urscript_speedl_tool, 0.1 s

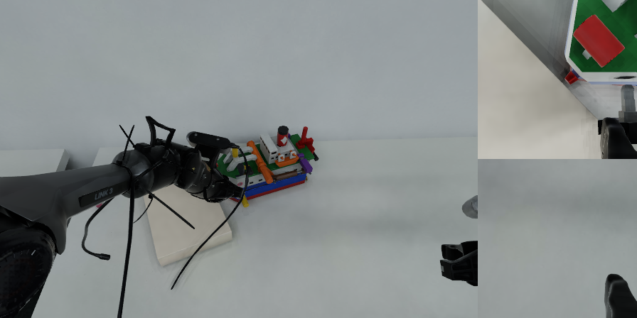R 309 414 196, -5 79 61, 100 0 8, 21. L -59 505 383, 18 87 45, 93 0 -37, 17. Camera 585, -2 73 68, 100 3 0

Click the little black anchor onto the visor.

speedl(in_tool([0.010, -0.004, -0.010, 0.01, 0.07, 0.03]), a=5) # right
rq_move(202) # right
speedl(in_tool([0.000, 0.000, 0.000, 0.00, 0.00, 0.00]), a=5) # left
rq_move(255) # left
